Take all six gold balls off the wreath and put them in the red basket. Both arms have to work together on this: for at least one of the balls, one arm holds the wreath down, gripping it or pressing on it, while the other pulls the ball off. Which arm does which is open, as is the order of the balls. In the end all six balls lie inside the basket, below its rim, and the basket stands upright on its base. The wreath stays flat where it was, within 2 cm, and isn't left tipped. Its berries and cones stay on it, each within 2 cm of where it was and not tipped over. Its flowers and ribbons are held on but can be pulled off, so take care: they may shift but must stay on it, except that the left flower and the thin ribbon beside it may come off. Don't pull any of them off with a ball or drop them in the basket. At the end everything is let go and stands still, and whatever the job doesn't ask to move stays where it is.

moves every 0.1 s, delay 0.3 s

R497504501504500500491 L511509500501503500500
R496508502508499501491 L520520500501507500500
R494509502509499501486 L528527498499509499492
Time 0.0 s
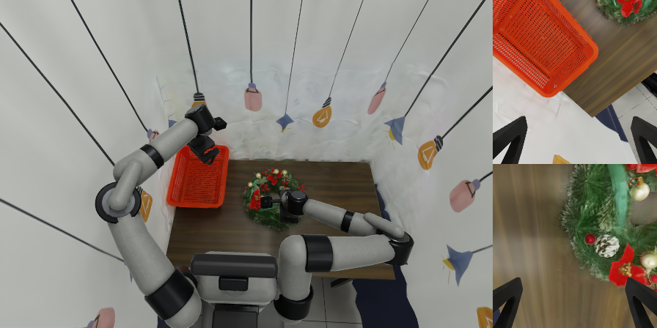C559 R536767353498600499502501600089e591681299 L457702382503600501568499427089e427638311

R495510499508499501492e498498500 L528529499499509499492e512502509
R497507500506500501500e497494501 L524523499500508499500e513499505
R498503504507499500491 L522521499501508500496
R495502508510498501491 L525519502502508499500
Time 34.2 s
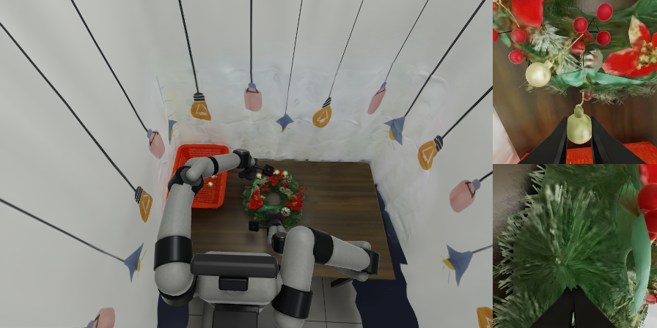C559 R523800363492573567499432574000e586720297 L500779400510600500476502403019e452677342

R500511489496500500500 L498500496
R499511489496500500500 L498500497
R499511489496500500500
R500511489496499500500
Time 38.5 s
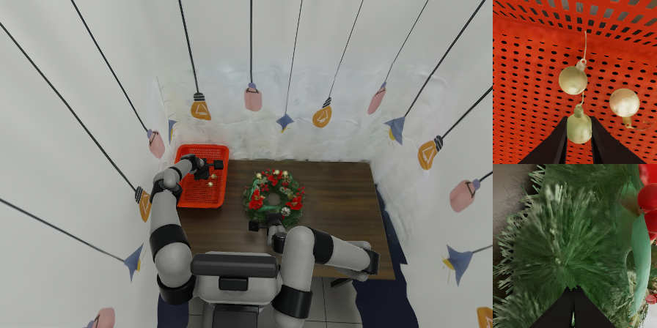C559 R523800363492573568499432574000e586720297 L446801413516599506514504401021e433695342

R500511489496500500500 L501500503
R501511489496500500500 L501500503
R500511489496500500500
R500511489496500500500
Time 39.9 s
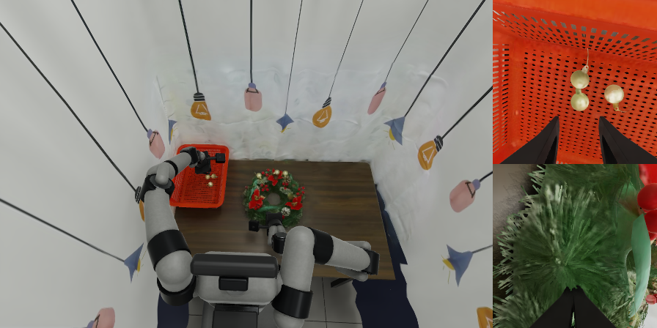C559 R523800363492573568499432574000e586720297 L450782415516598511511509401034e430681339

R499511489496499500500 L521491495504517503500
R500511488495500500500 L522491498506517502500
R500511488495500500500 L524494497506518502500
R499511489496500500500 L527497495505519502500
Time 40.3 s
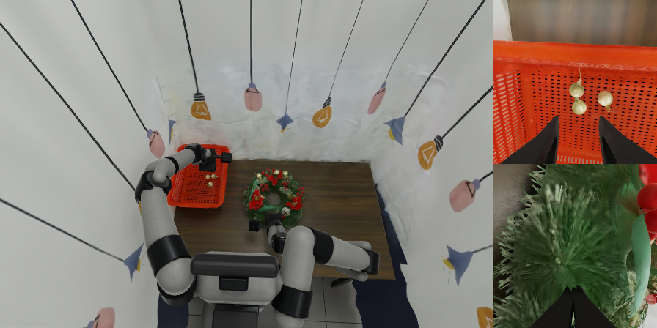C559 R523800363492573568499432574000e586720297 L458777412516598511493512401034e430675338

R499511489496500500500 L526497496505518503500
R500511488495500500500 L526497497506518503500
R501511488495500500500 L527497496506518502500
R500511488496500500500 L527498495505518502500
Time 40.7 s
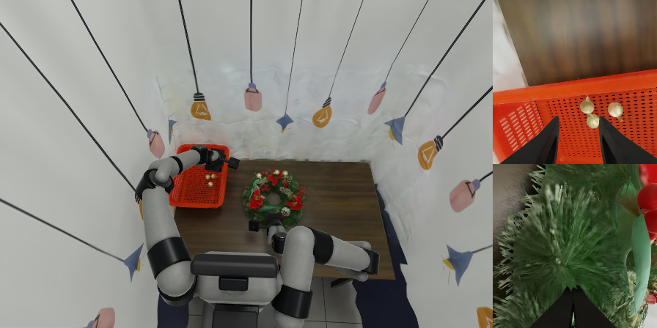C559 R523800363492573568499432574000e586720297 L468775411517597515468519407034e433673338

R499511489496500500500 L526497496505518503500
R499511489496500500500 L526497496506518503500
R500511488495500500500 L527497496506518502500
R501511488495500500500 L526498495505518502500
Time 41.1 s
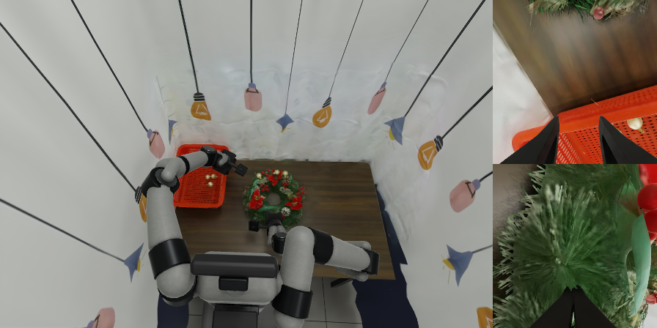C559 R523800363492573568499432574000e586720297 L479775409518597518445525420034e437672339

R500511489496500500500 L525498496505518503500
R499511489496500500500 L525498497506518503500
R499511489496500500500 L525497498506517502500
R501511488495500500500 L524497498506517503500
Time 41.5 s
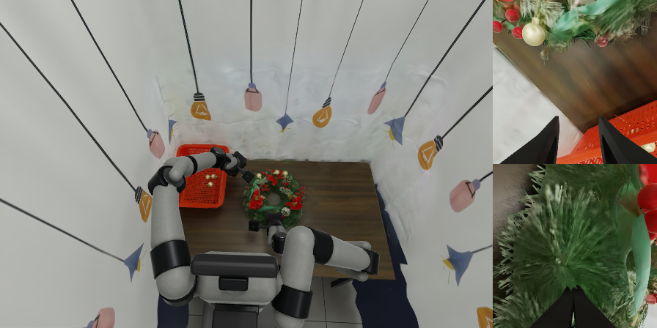C559 R523800363492573568499432574000e586720297 L490775407521596520426529439034e442671339

R501511488495500500500 L513497499504510502500
R500511488496500500500 L512499500503509502500
R499511489496499501500 L512500500503511502500
R499511489496499501500 L513501500504511502500
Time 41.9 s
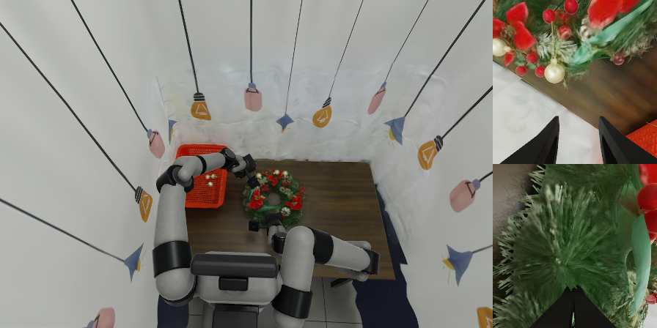C559 R523800363492573568499432574000e586720297 L500774405524594522414532459034e447672340

R501511489496500500500 L509501498502506501500
R501511489496500500500 L504505499
R501511489496500500500 L502507501500501501500
R501511489496500500500 L503508501
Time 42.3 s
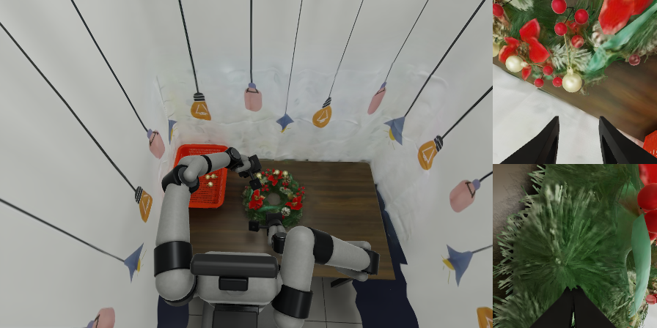C559 R523800363492573568499432574000e586720297 L505774405526594523410532472034e450672340

R501511489496500500500 L505507499
R501511489496500500500 L504507500
R501511489496500500500 L503507501
R501511489496500500500 L501505501
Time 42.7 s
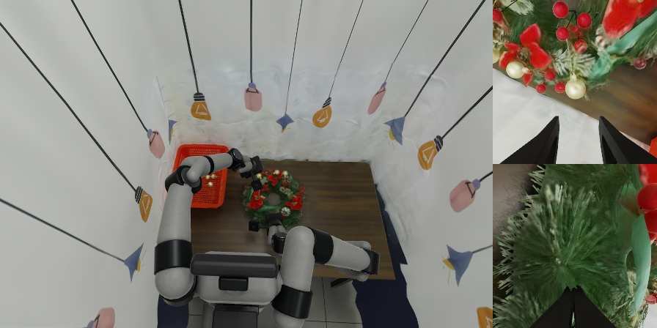C559 R523800363492573568499432574000e586720297 L506776405526594523409532473034e452674341

R501511489496500500500 L500503500
R501511489496500500500
R501511489496500500500
R501511489496500500500
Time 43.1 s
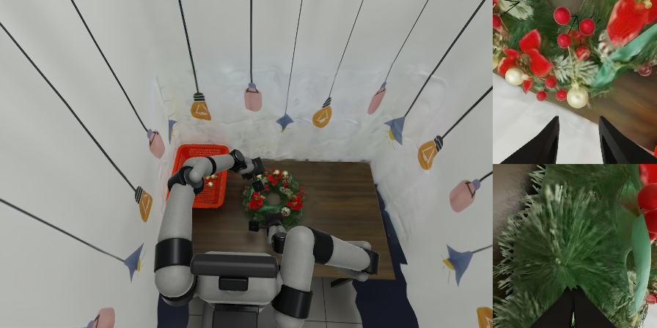C559 R523800363492573568499432574000e586720297 L507778405526594523409532473034e453676342

R501511489496500500500
R500511489496500500500
R501511489496500500500
R501511489496500500500
R501511489496500500500 L503508502501501500500
R501511489496500500500 L505517504501502501500
R501511489496500500500 L507521502
R501511489496500500500 L508520501
R501511489496500500500 L507516502
R501511489496500500500 L506515501
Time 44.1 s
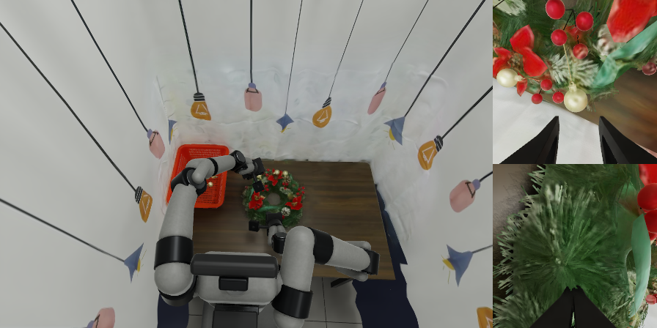C559 R523800363492573568499432574000e586720297 L508783407524594524408530474034e455680342

R501511489496500500500 L504509499499501499475
R501511489496500500500 L503504498499501499475
R501511489496500500500 L501501499500500500487
R501511489496500500500 L501501499500500500487
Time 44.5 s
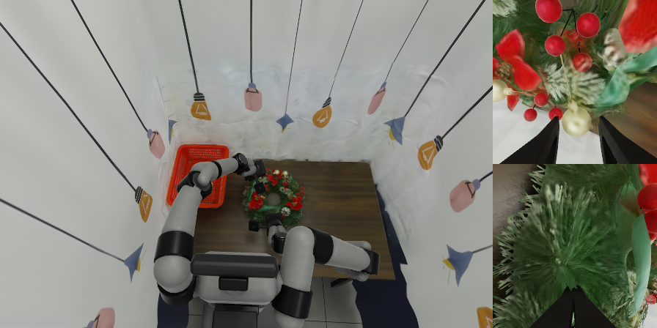C559 R523800363492573567499432574000e586720297 L510788408525594524408530475024e457686343

R501511489496500500500 L501498498499500499487
R501511489496500500500 L500495497
R501511489496500500500 L498486498
R501511489496500500500 L498479497
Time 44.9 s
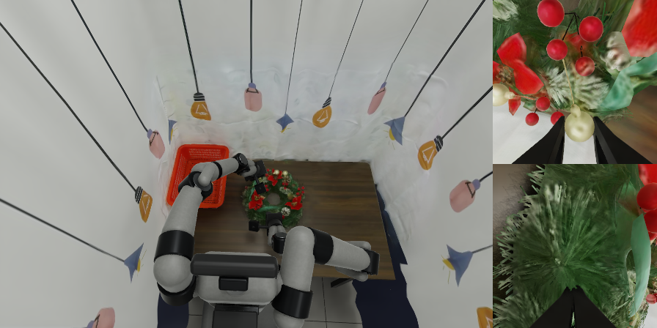C559 R523800363492573567499432574000e586720297 L510788408525594524408530475024e457685343

R501511489496500500500 L498472497
R501511489496500500500 L495469498
R501511489496500500500 L493479502
R501511489496500500500 L493491504
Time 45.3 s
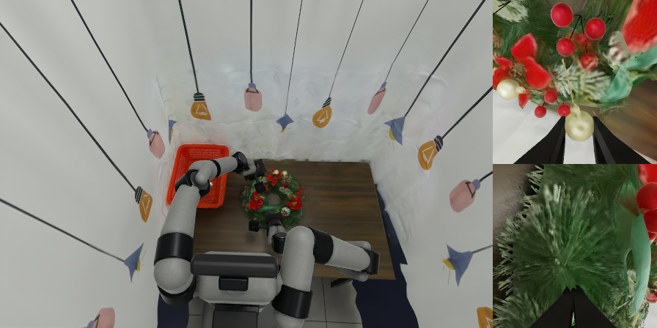C559 R523801363492573567499432574000e586720297 L511782406527594523408532475022e456681342

R501511489496500500500 L496499500
R501511489496500500500 L497500499
R501511489496500500500 L497500499
R501511489496500500500 L498500499
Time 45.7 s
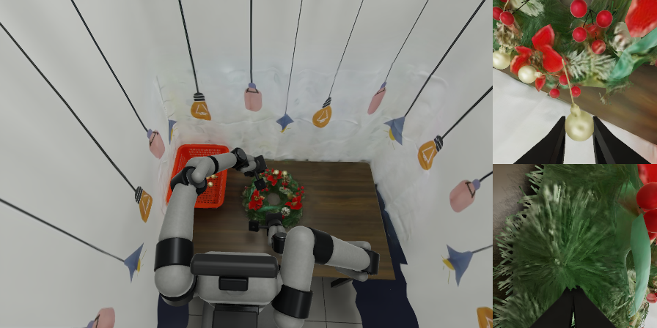C559 R523801363492573567499432574000e586720297 L510776407526593524409532476022e454676342

R501511489496500500500
R501511489496500500500
R501511489496500500500
R501511489496500500500
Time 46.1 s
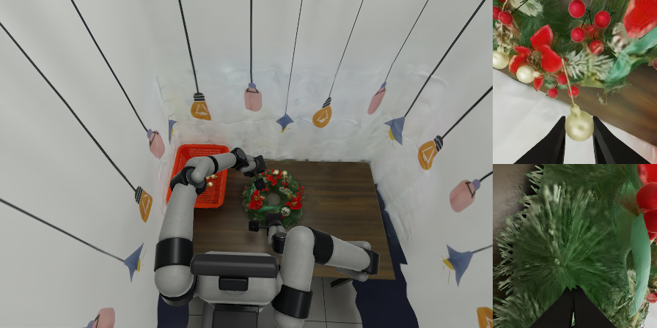C559 R523801363492573567499432574000e586720297 L510777407526594524409532475022e454676342

R501511489496500500500 L487500500498495500490
R501511489496500500500 L475500499496489500490
R501511489496500500500 L463499502495485501490
R501511489496500500500 L459497505494484501490
R501511489496500500500 L473497504497490501490
R501511489496500500500 L474497503497490500490
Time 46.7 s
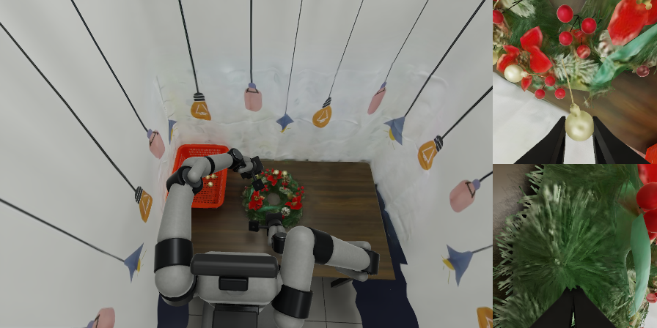C559 R523801363492573567499432574000e586720297 L502777405524595520413530462022e450675341

R501511489496500500500 L471497500495487500490
R501511489496500500500 L477498502497490500490
R501511489496500500500 L473497505497489501490
R501511489496500500500 L469497502495487500490
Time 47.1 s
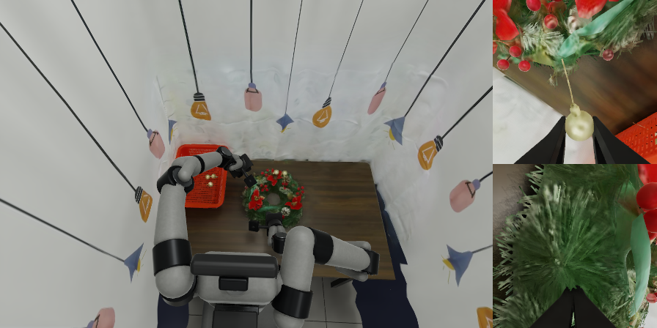C559 R523800363492573567499432574000e586720297 L491777405520597516420526446022e444674340

R501511489496500500500 L476498502497490500490
R501511489496500500500 L472497504497489501490
R501511489496500500500 L470498501495487500490
R501511489496500500500 L477498502497490500490
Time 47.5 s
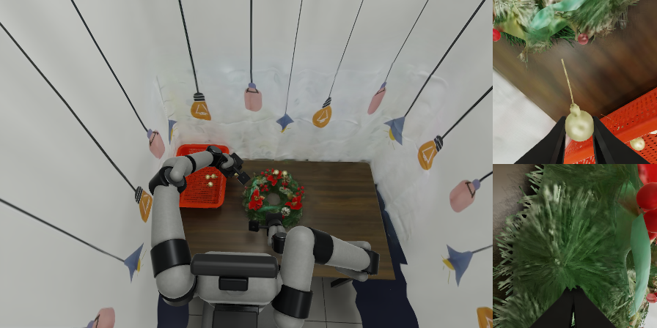C559 R523800363492573567499432574000e586720297 L479777407517598513429522433022e439673339

R501511489496500500500 L472498504497489500490
R501511489496500500500 L470498502494486500490
R501511489496500500500 L478498502496490500490
R501511489496500500500 L470500503497489501490
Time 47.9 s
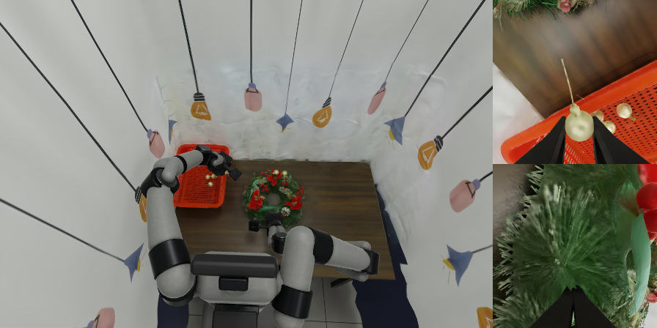C559 R523800363492573567499432574000e586720297 L470777406515598509439516422022e435672338

R501511489496500500500 L467502501495486500490
R501511489496500500500 L476502502496489500490
R501511489496500500500 L472506503496489501490
R501511489496500500500 L472511501494486500490
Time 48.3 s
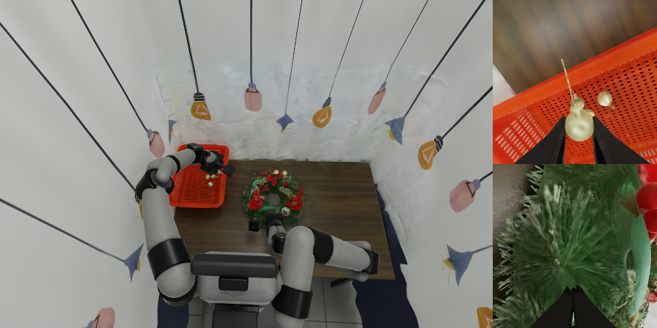C559 R523800363492573567499432574000e586720297 L460776406515599504453510412022e431673337

R501511489496500500500 L480510500496490500490
R501511489496500500500 L481519500499495500490
R501511490496500500500 L483527501500497500490
R501511489496500500500 L487525500
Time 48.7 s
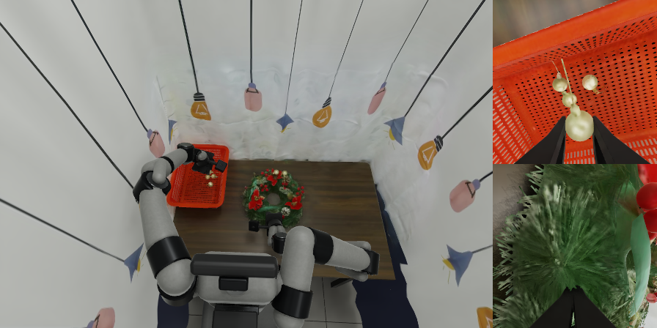C559 R523800363492573567499432574000e586720297 L449779407514599499467504406022e429676337

R501511489496500500500 L497525500
R501511489496500500500 L503523504
R501511489496500500500 L503521505
R501511489496500500500 L502521501
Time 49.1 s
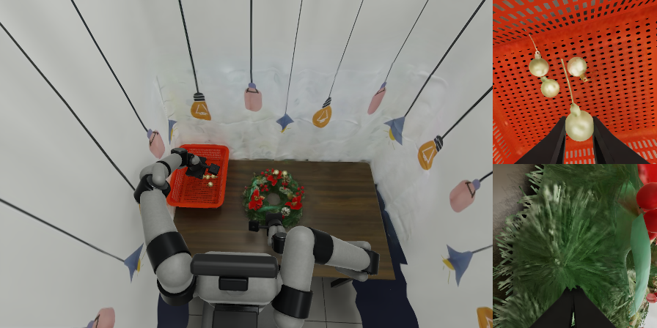C559 R523800363492573567499432574000e586720297 L443789406513599498471502404022e428682338

R501511489496500500500 L502516502
R501511489496500500500 L503512504
R501511489496500500500 L503510504
R501511489496500500500 L503509503
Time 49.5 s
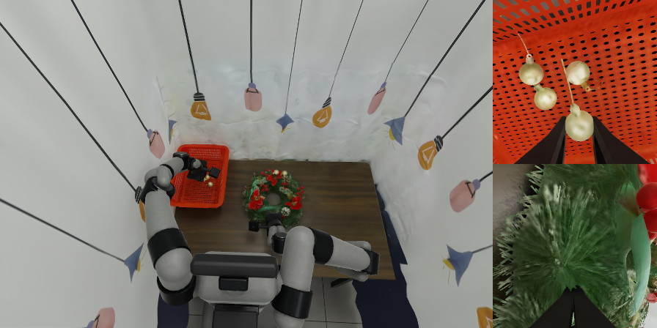C559 R523800363492573567499432574000e586720297 L443796406513599498471502404022e430688340

R501511489496500500500 L502508503
R501511489496500500500 L502508504
R501511489496500500500 L502508504
R501511489496500500500 L503505503
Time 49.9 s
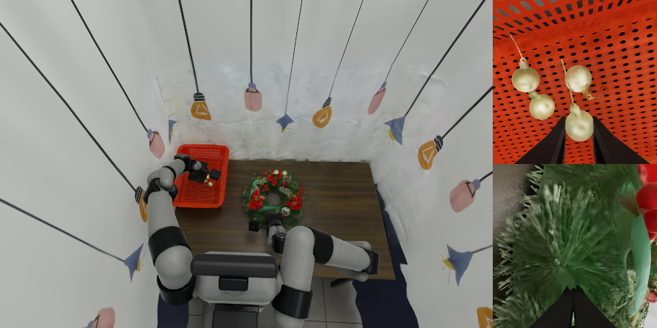C559 R523800363492573567499432574000e586720297 L443799406513599498471502404022e431691340

R501511489496500500500 L503502503501501500514
R501511489496500500500 L502501504502501500514
R501511489496500500500 L502501504502501500511
R501511489496500500500 L501501503
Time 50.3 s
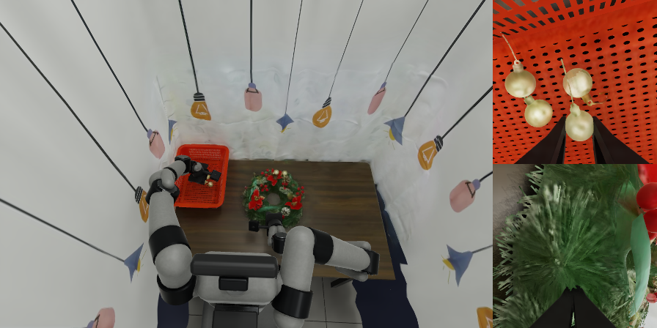C559 R523800363492573567499432574000e586720297 L443801406514599498471502404023e431693341

R501511489496500500500 L501501503
R501511489496500500500 L501500502
R501511489496500500500
R501511489496500500500
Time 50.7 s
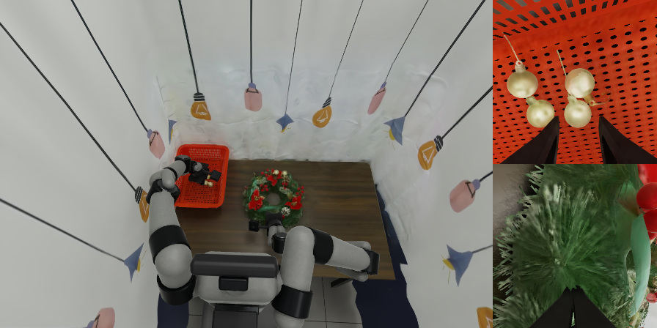C559 R523800363492573567499432574000e586720297 L443802407514599499470503405033e432693341

R501511489496500500500
R501511489496500500500
R501511489496500500500 L501486500
R501511489496500500500 L500473501
R501511489496500500500 L501454503
R501511489496500500500 L499443504
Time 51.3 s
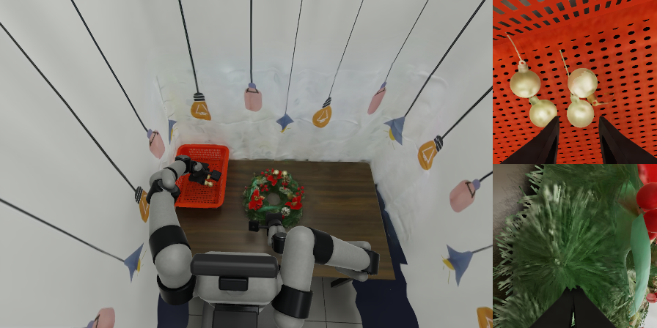C559 R523800363492573567499432574000e586720297 L444801407514599499469503405033e431690340

R501511489496500500500 L510449503500496500500
R501511489496500500500 L523459503501493498500
R501511489496500500500 L532477500501492496500
R501511489496500500500 L535490499501491495500
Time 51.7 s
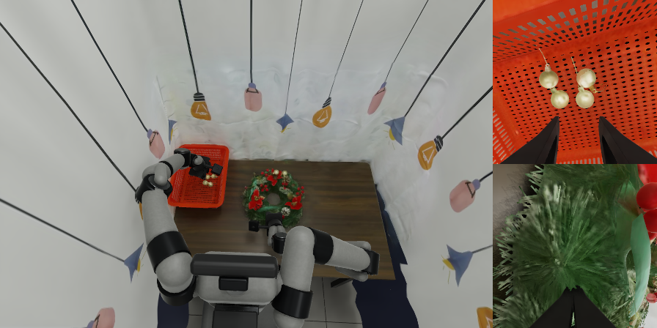C559 R523800363492573567499432574000e586720297 L448782409515599502470506405033e429680338

R501511489496500500500 L525496501501492497500
R501511489496500500500 L529498500501493496500
R501511489496500500500 L534497502503491495500
R501511489496500500500 L530498501502493496500
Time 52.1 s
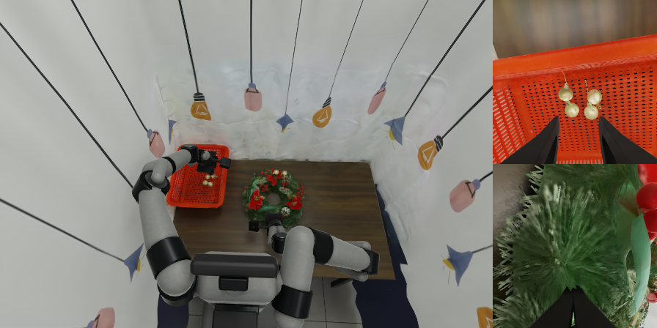C559 R523800363492573568499432574000e586720297 L460777407520598504481507402033e430674337

R501511489496500500500 L531499500501493496500
R501511489496500500500 L532499502502491495500
R501511489496500500500 L529500499501493495500
R501511489496500500500 L531502497500493495500
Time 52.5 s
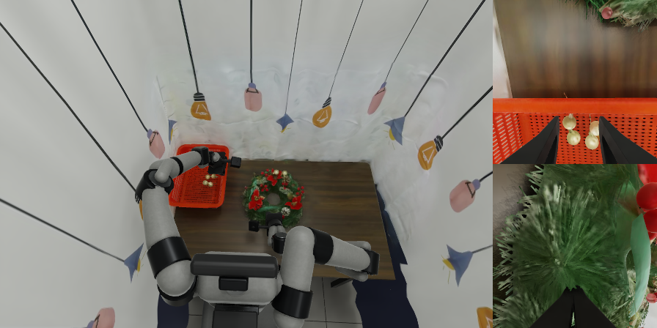C559 R523800363492573568499432574000e586720297 L471776408524596510492512401033e432674338

R501511489496500500500 L532503499501491495500
R501511489496500500500 L529503498501493496500
R501511489496500500500 L532503496500493496500
R501511489496500500500 L533503498500491495500
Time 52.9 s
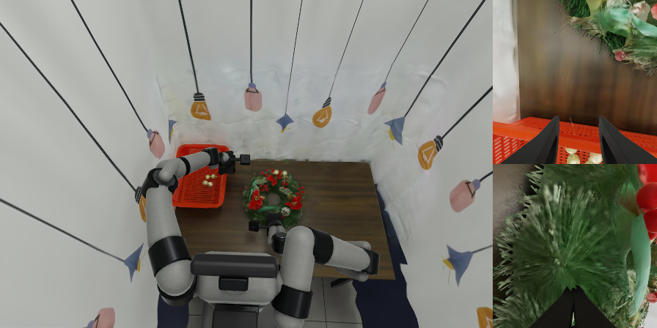C559 R523800363492573568499432574000e586720297 L483776409530594517505516401034e435675340

R501511489496500500500 L529502498500493496500
R501511489496500500500 L530503497500493496500
R501511489496500500500 L532503499501491495500
R501511489496500500500 L528503497501493496500
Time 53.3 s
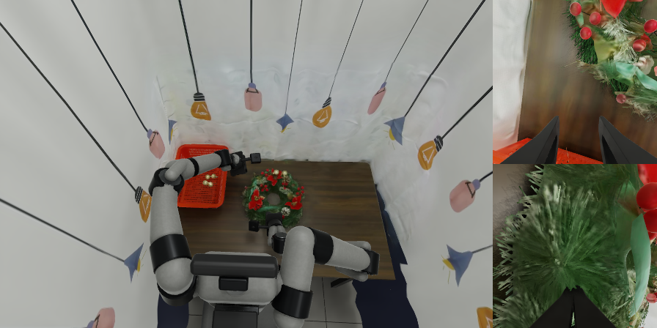C559 R523800363492573568499432574000e586720297 L496776409534592521515517403034e439678342

R501511489496500500500 L530503496500494496500
R501511489496500500500 L531502499501491495500
R501511489496500500500 L527502499500492496500
R501511489496500500500 L526505496499494497500
